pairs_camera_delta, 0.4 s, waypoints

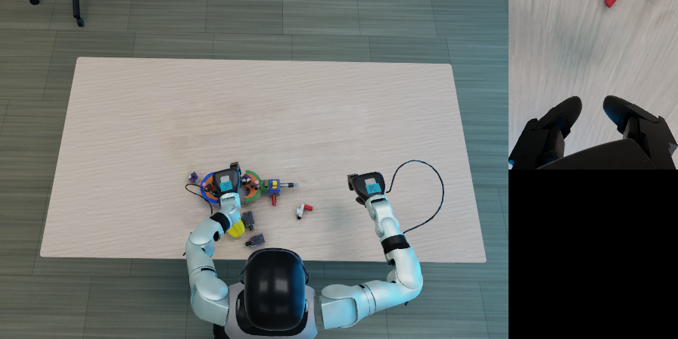R 316 74 1084, -3 29 96, -41 -87 25, 24, tips -11 66 126, -10 97 124, -47 42 56. L -59 22 1206, 24 -12 96, -2 -99 -12, 0, tips 8 77 122, 8 84 125, 46 40 54. Camera 1200, 1 -30 -95

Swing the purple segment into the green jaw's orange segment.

R: position x=+0 y=+0 z=+0 rotation rx=+0.0 ry=+0.0 rz=-0.1 grip=+5 thumb thumb_x=+0 thumb_y=+1 thumb_z=+0 index index_x=+0 index_y=-1 index_z=+0 middle middle_x=+0 middle_y=+0 middle_z=+0 | L: position x=-4 y=+7 z=-4 rotation rx=+0.0 ry=+0.1 rz=+0.3 thumb thumb_x=+0 thumb_y=+0 thumb_z=+0
